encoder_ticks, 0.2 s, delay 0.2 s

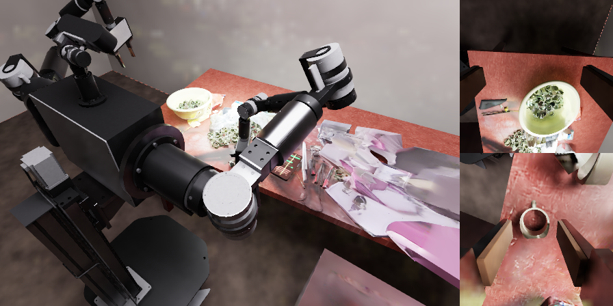R joints 14 83 -31 -96 103 60 -34, 382 -230 32, 0 -1 -100, 91 42 0, 36. L joints -15 48 -23 -99 84 -117 21, 426 455 314, 21 3 -98, 96 19 21, 74. Camera -273 -624 872, 58 41 -70, 58 -82 0
2207,2988,1692,960,3216,2733,1662,36,1873,2590,1783,927,3008,722,2289,74

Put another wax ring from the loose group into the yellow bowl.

2185,2990,1682,967,3200,2717,1664,28,1873,2590,1783,927,3008,722,2289,74
